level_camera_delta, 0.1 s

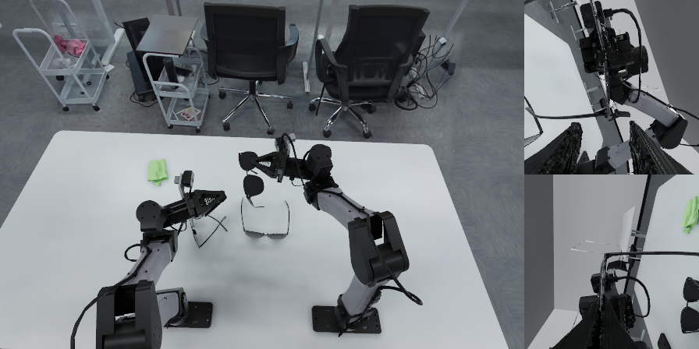R -8 660 471, -99 -3 15, -1 99 12, 2. L -98 680 367, 93 -7 37, 6 -94 -34, 40. Camera 936, 2 84 54, 100 -2 0

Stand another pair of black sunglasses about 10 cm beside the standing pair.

R500497504507501502498 L500500500500500500501
